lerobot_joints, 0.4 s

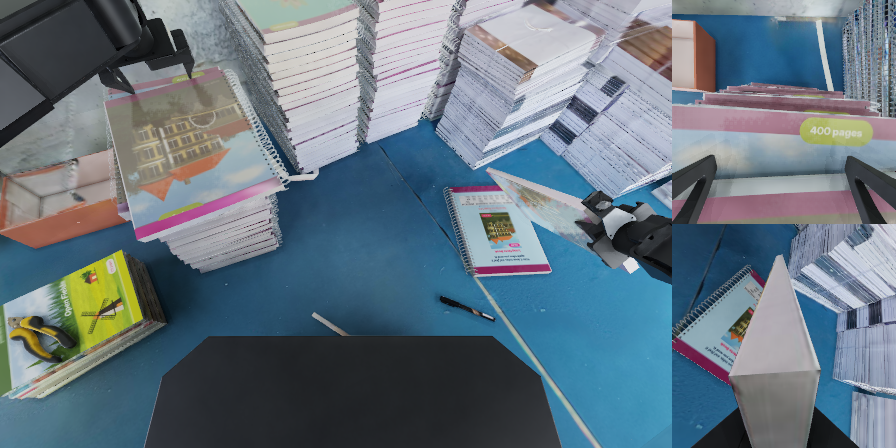R joints 8 49 1 -89 -5 24 23, 505 -457 287, 73 0 -69, 51 -66 55, 18. L joints 67 -36 -68 64 72 50 -70, 722 351 434, 30 12 -95, 42 -91 1, 100. Torso joints 318. Base. Camera 218 27 784, 49 0 -87, 0 -100 0
{"right_j1.pos": 8.3, "right_j2.pos": 48.9, "right_j3.pos": 1.3, "right_j4.pos": -88.8, "right_j5.pos": -5.1, "right_j6.pos": 24.2, "right_j7.pos": 23.4, "right_grip.pos": 18, "left_j1.pos": 67.5, "left_j2.pos": -36.2, "left_j3.pos": -67.7, "left_j4.pos": 64.3, "left_j5.pos": 71.8, "left_j6.pos": 49.5, "left_j7.pos": -69.5, "left_grip.pos": 100, "t1.pos": 317.5, "forward.pos": 0.0, "left.pos": 0.0, "turn_left.pos": 0.0}

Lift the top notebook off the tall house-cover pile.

{"right_j1.pos": 8.1, "right_j2.pos": 48.6, "right_j3.pos": 2.1, "right_j4.pos": -89.1, "right_j5.pos": -1.5, "right_j6.pos": 22.9, "right_j7.pos": 22.3, "right_grip.pos": 0, "left_j1.pos": 67.5, "left_j2.pos": -36.1, "left_j3.pos": -67.7, "left_j4.pos": 63.2, "left_j5.pos": 72.0, "left_j6.pos": 50.4, "left_j7.pos": -70.0, "left_grip.pos": 100, "t1.pos": 317.5, "forward.pos": 0.0, "left.pos": 0.0, "turn_left.pos": 0.0}
